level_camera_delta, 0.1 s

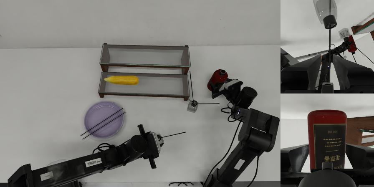R 389 840 522, -42 19 89, -91 0 -42, 69. L 67 771 188, 73 55 41, -30 -27 91, 24. Camera 906, -2 88 47, 100 2 0

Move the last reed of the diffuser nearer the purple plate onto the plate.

R500500500500500500459 L503491504502498497500
